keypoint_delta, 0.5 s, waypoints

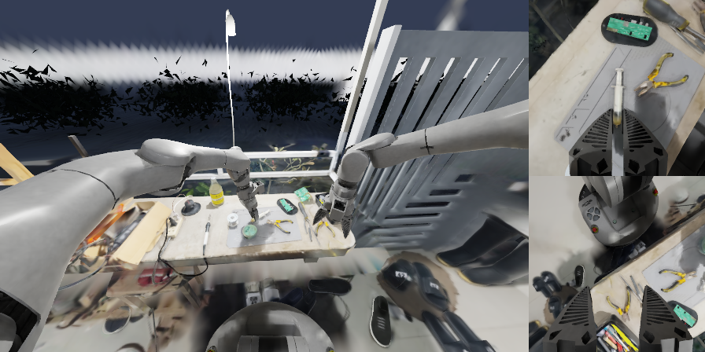R 278 534 411, 0 100 0, -86 0 51, 118. L -54 636 566, 16 98 9, 63 -3 -78, 22. Base. Camera 666, 0 54 84, 100 0 0

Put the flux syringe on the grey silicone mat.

R500500500504500498496500502 L501504501511500485486501517 B500500500
